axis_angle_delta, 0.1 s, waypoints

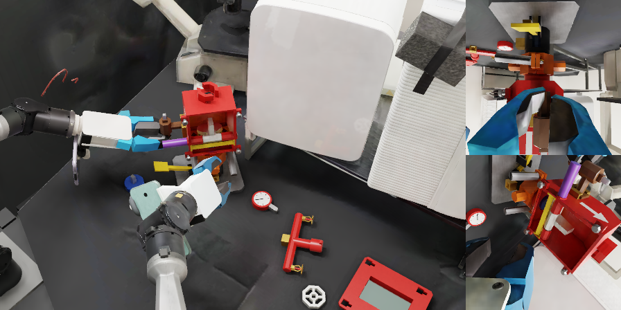R 368 -84 207, 78 27 -57, 25 69 68, 39. L 425 103 153, 63 -66 -41, 72 69 -2, 11. Camera -191 -482 1119, 53 34 -78, 54 -84 0

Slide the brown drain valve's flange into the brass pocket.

right position: 0.0 0.0 0.0; rotation: 0.31 0.93 0.17 0.1; gripper: 4.0
left position: 0.0 -0.1 -0.4; rotation: 0.23 0.97 0.07 0.5; gripper: 0.0
